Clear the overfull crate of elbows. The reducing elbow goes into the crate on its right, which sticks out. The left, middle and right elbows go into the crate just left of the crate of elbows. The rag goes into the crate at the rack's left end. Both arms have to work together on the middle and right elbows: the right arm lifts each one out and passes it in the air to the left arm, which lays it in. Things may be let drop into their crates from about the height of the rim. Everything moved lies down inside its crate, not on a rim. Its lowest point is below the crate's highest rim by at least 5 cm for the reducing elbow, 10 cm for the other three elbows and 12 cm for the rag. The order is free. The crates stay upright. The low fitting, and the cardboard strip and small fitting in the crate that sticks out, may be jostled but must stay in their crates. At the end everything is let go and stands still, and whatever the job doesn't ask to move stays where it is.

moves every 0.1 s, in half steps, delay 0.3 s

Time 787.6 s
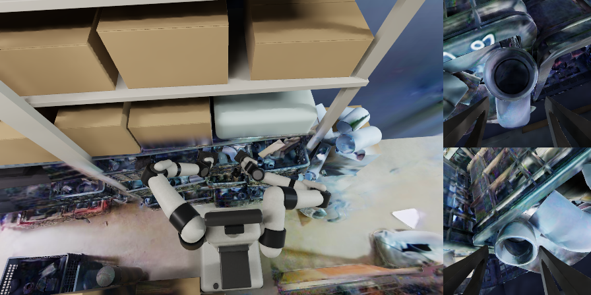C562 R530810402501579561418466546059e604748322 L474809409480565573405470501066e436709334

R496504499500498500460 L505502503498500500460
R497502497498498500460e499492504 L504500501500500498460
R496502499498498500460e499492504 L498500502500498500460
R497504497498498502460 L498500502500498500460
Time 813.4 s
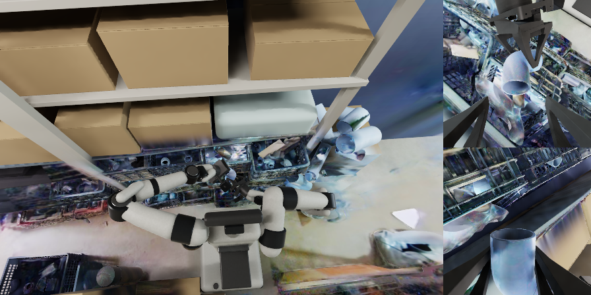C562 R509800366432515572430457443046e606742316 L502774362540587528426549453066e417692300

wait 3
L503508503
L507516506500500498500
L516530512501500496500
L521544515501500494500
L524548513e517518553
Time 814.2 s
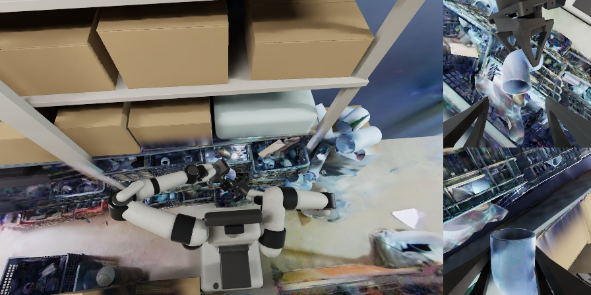C562 R508800366432515572430457443046e606742316 L502775363540587529427549453066e418693303

L523548507e520516549
L520534504
L516522501
L508514500498500500460
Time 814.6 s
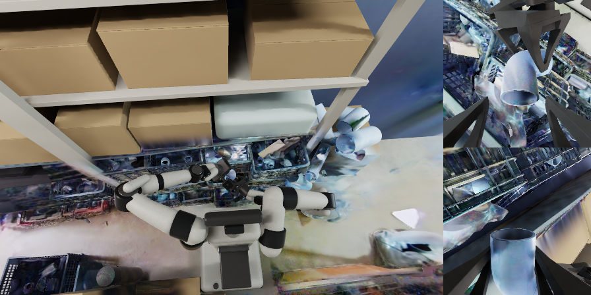C562 R508800366432515572430457443046e606742316 L506784367542586530428551453066e420696311

L504508499498500500460
L500504498500502500460
L500502498500502498460
L501504496500500498460
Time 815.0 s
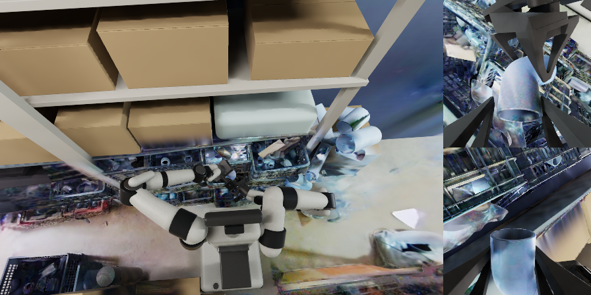C562 R509800366432515572430456443046e606742316 L507786368542586529428551453047e421698314

L500502498500500500460
hold
hold
hold
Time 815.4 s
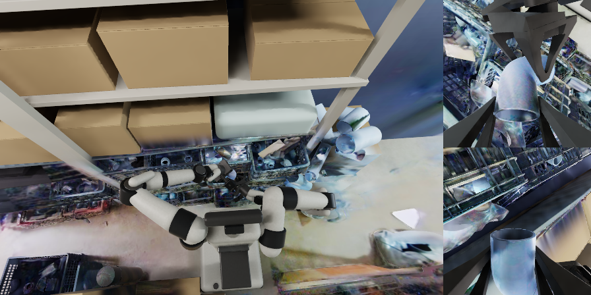C562 R509800366432515572430456443046e606742316 L507786368542586529428551453046e421698314

hold
R501498496500498500533
R503498495500498500533
R505498495502500500530
R513506497498502498510e493484515
R522506492e496476511 L487500501502500500490
R530498492 L475498503505500503490
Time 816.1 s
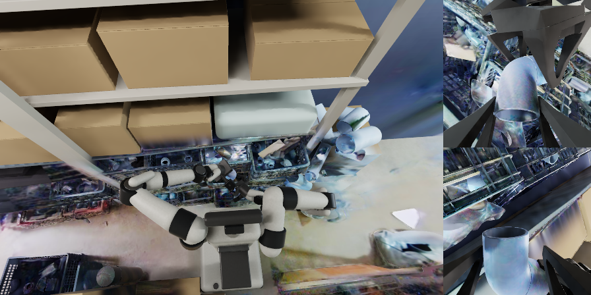C562 R508798365431513571432456441077e606741316 L508786368542586529428551453046e421698314

R549498472 L439494507514500511490
R566498449 L412490512519500516490
R558498457 L398488525537500526490
R545496483 L395496531550502535490
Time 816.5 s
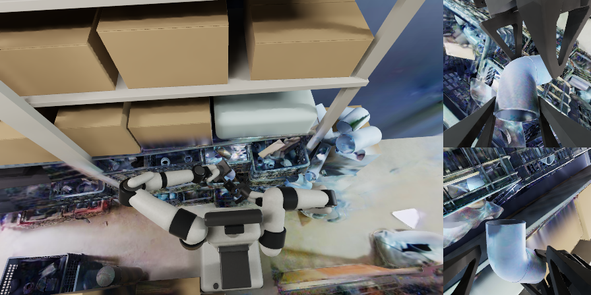C562 R512797360430513571432456441077e606737317 L503787368539586532426550455046e420696311

R524496501 L404504528553502538490
R512504501 L413502534556502537490
R509506504 L423504537556502537490
R509506504e494498511 L428510540555502538490
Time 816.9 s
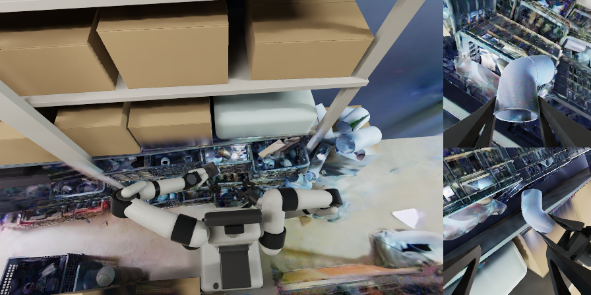C562 R519796353431514571432456442077e607731316 L482788373521580557415543471046e419693303

R509506504e493498513 L430514550553500540490
R509506506 L432524549550496542490e502570568
R507504508 L446528562541496536490e501582564
R507504504 L450538569533492530490
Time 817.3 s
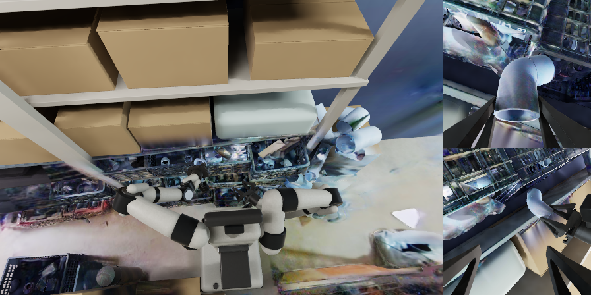C562 R519796353430514570432456441077e607730316 L465788383502549587404524489046e421699310

R505504503 L460540573514496521490
L475538570499500514490e495540515
L474540562488502510490e484530497
L457544556484500509490
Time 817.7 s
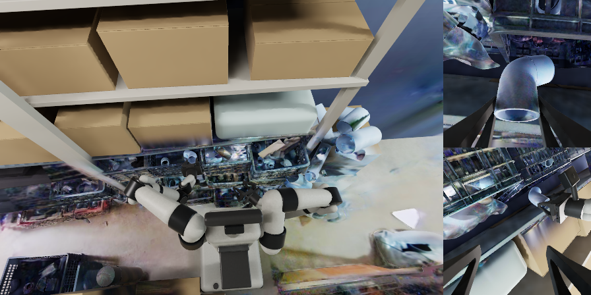C562 R520797354431514571431457442077e606730317 L455795395491532594401508488046e422709320

L457542536482498506490
L473526529489498504490
L492504519
L494502509e495508497
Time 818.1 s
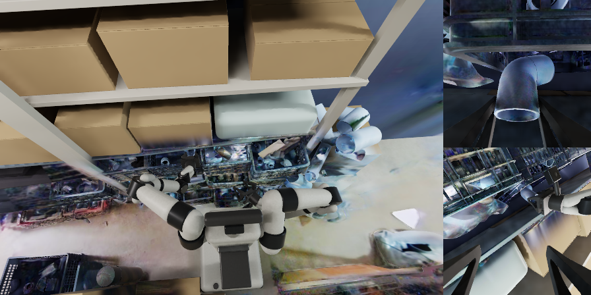C562 R520797354431514571431457442077e606730317 L451803407492541591400501491046e422714322

Le493506494
L492498500
L490500498
L494498499
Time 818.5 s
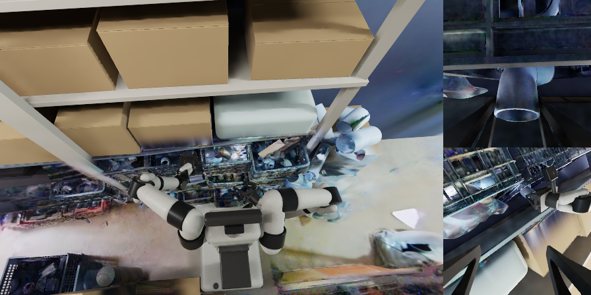C562 R520797354431514571431457442077e606730317 L451803409492541591400501491046e422715322

L496498499
hold
hold
hold
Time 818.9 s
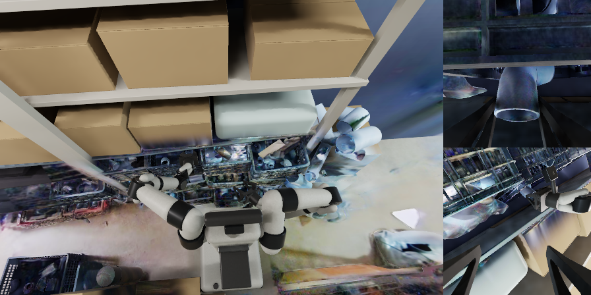C562 R520797354431514571431457442077e606730317 L450803409492542591400501491046e421715322

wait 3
L500498498500500500522
L501496496500500500522
L499498494500500500520
L500498492
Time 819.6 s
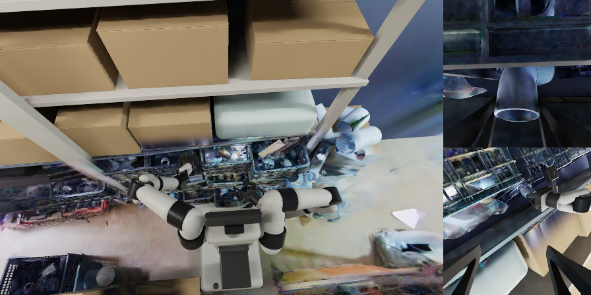C562 R520797354431514571431457442077e606730317 L450803408492542590400501491055e421715322

L500492482
L500488469e483492476
L500470443e475478456
L499460420
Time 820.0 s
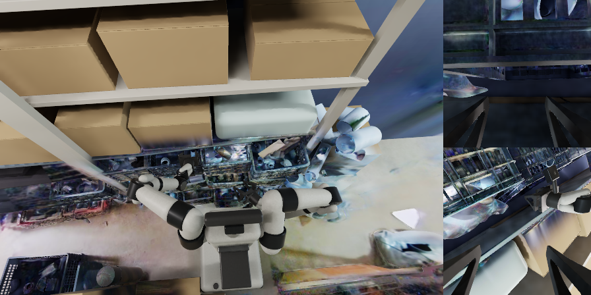C562 R520797354431514571431457442077e606730317 L451803406492543590400501491066e420714319

L502456404
L499448412
L499454440e476478429
L496470462e476496440
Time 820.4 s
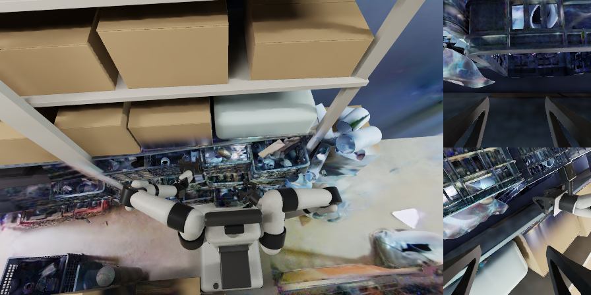C562 R520797354431514571431457442077e606730317 L453798391493544590400501492066e416709311

L490490481
L489508485
L495508495
L499506496
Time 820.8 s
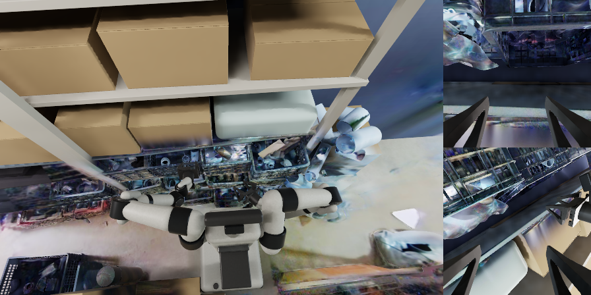C562 R520797354431514571431457442077e606730317 L453789383492540591400501491066e413705301

L499506496
L497506495
L499506496
L498504498
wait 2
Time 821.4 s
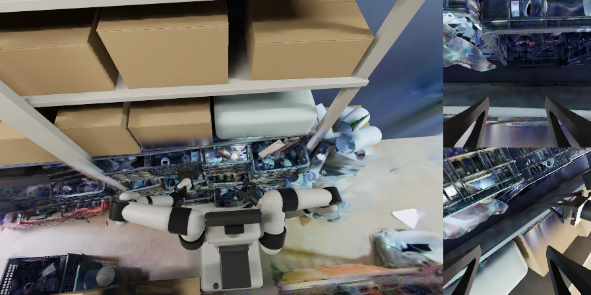C562 R520797354431514571431457442077e606730317 L453790382492541591400501491066e413705300

hold
hold
hold
hold
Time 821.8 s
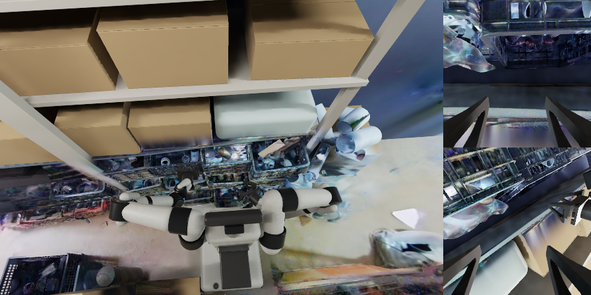C562 R520797354431514571431457442077e606730317 L453790382492541591400501491066e413705300

hold
hold
hold
hold
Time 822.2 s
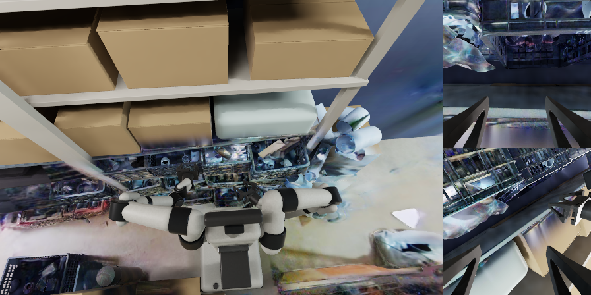C562 R520797354431514571431457442077e606730317 L453790382492541591400501491066e413705300

hold
hold
hold
hold
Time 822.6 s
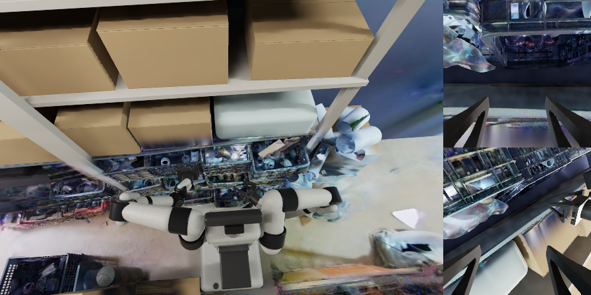C562 R520797354431514571431457442077e606730317 L453790382492541591400501491066e413705300

done
